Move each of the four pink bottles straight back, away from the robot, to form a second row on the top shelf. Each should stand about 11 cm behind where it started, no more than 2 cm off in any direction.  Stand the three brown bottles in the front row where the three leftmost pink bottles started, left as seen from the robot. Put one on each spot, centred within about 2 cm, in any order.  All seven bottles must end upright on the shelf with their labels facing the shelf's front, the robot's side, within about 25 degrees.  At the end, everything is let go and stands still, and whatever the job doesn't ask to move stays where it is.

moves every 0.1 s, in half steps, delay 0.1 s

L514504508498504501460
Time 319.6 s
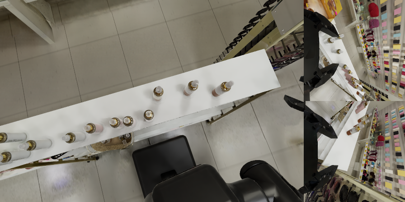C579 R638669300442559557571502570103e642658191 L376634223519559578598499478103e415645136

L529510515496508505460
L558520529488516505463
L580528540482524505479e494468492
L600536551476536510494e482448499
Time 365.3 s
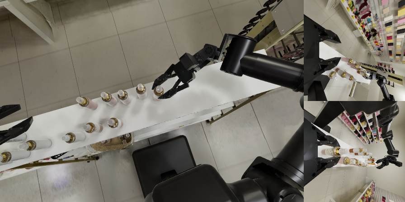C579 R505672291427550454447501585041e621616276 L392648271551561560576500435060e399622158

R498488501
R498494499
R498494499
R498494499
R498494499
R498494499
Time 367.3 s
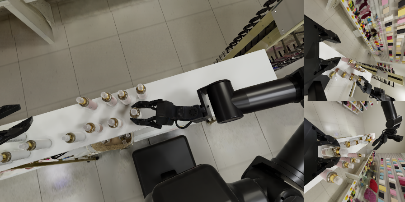C579 R480669270414550509511500599041e618614277 L392648271551561560576500435060e399622158

R477526471498510499490
R491526481
R500518500498502499521
R499510502498502499521
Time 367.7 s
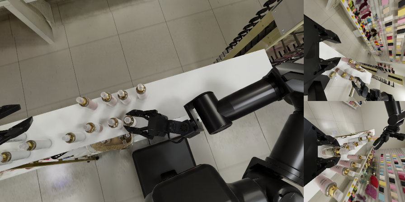C579 R475673264414550515517500598041e609617282 L392648271551561560576500435060e399622158

R499504502500500500518
R501506502501500498508
R501506502
R501504502
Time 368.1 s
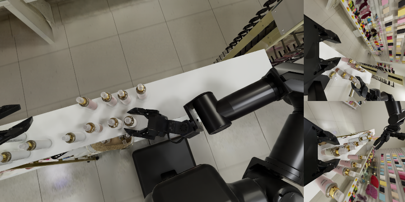C579 R475673264414550515517501598060e608617282 L392648271551561560576500435060e399622158

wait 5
R510484501
R521468500
R546438505
R571420512
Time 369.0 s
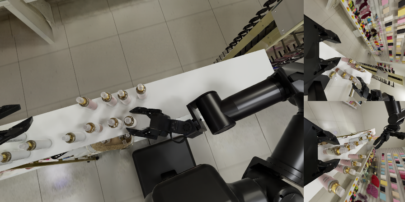C579 R479671264415551515518501598060e614615279 L392648271551561560576500435060e399622158

R595416533503502503540
R608422545505502504540
R615434558505502504533
R617444563503502503516
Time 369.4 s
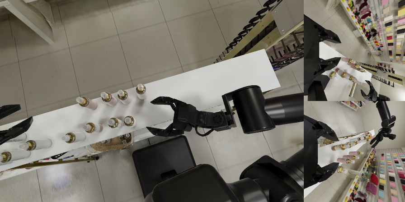C579 R499657270415551513516501599093e637612260 L392648271551561560576500435060e399622158

R620454569503504503505
R620460574503506503500
R607470564501506502500
R592476557503504503500
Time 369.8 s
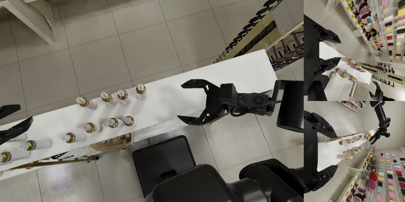C579 R523650281415551514516501599103e651621236 L392648271551561560576500435060e399622158

R566484540
R544490527
R521494512
R507496506
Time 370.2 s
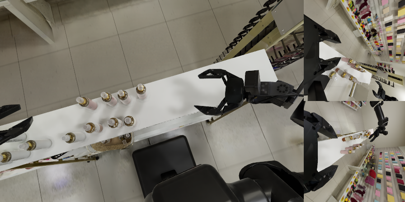C579 R535648289415550515517500598103e654626227 L392648271551561560576500435060e399622158

hold
hold
hold
hold
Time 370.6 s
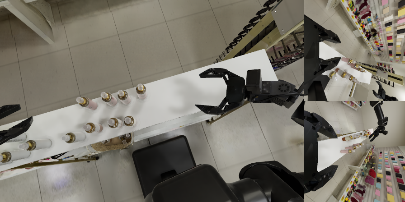C579 R535647289415550515518500598103e654626227 L392648271551561560576500435060e399622158

hold
hold
hold
hold
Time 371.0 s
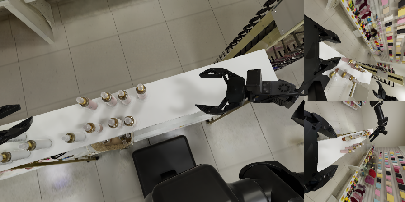C579 R535647289415550515518500598103e654626227 L392648271551561560576500435060e399622158

hold
hold
hold
hold
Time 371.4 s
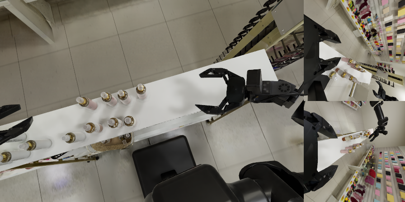C579 R535647289415550515518500598103e654626227 L392648271551561560576500435060e399622158

done
